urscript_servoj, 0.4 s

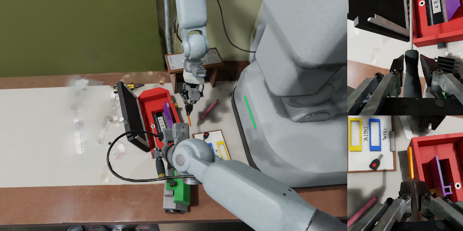R joints 17 54 -114 108 48 -14 9, 282 -57 145, 11 44 -89, 98 7 16, 7. L joints 27 -30 43 -104 -11 24 25, 421 137 201, 34 -44 -83, -94 -11 -32, 26. Camera 379 439 911, -3 -54 -84, -100 8 -1
servoj([0.3051, 0.9440, -1.9903, 1.8935, 0.8363, -0.2487, 0.1509]) # right
rq_move(238) # right
servoj([0.4651, -0.5223, 0.7534, -1.8197, -0.1849, 0.4224, 0.4315]) # left
rq_move(188) # left

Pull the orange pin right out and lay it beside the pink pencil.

servoj([0.1085, 0.8790, -1.9863, 1.5682, 0.8021, 0.0836, -0.0350]) # right
rq_move(255) # right
servoj([0.5352, -0.7990, 0.8240, -1.7817, -0.0301, 0.5925, 0.2810]) # left
rq_move(255) # left
